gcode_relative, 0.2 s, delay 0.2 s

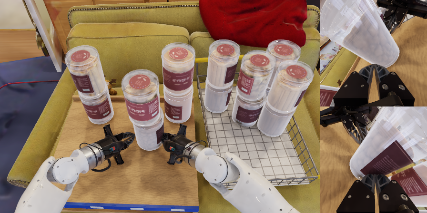R 561 32 145, 67 63 -39, 68 -32 66, 0. L 564 153 147, 67 -63 -39, -68 -32 -66, 0. Camera 4 -1 966, 65 4 -76, 1 -100 -4

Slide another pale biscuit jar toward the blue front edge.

T1 G91 G1 X-26.8 Y-9.8 Z-1.4 A6.1 B5.9 C-1.7 S0.0
T2 G91 G1 X-28.7 Y-12.2 Z-1.4 A-6.0 B5.6 C2.3 S0.0
